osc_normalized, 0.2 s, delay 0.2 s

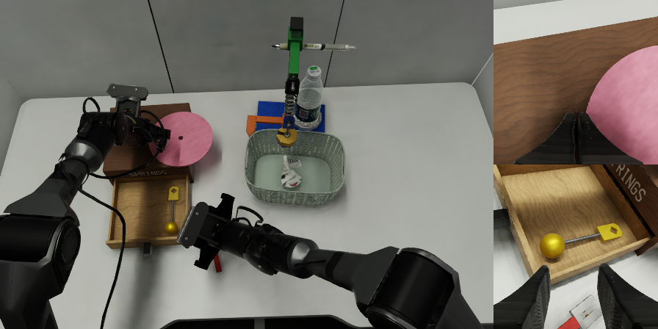R 317 129 84, 45 65 -61, 89 -38 26, 31. L 533 242 98, 52 -8 -85, -16 -99 0, 0. Camera 11 6 880, 48 2 -88, -2 -100 -3

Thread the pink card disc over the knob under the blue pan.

[0.094, 0.011, 0.031, -0.007, -0.226, 0.068, 0.36, -0.095, 0.054, 0.088, -0.003, 0.005, 0.000, 1.00]
